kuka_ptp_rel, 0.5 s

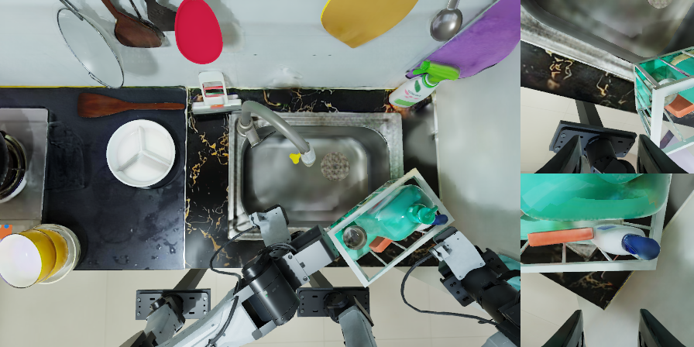R joints -51 77 89 -86 -9 -92, 180 -410 270, 30 -12 -95, 62 -73 29, 35. L joints -56 99 102 -76 7 -83, 193 -89 230, 6 -30 -95, 44 -85 29, 37. Camera 301 0 873, 8 -2 -100, -1 -100 2

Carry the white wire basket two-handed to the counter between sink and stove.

R: PTP_REL {A1 4.87, A2 16.25, A3 13.89, A4 -0.52, A5 5.12, A6 9.66}
R: GRIP(36.4)
L: PTP_REL {A1 -5.16, A2 11.66, A3 13.50, A4 -3.80, A5 0.89, A6 -8.32}
L: GRIP(35.7)
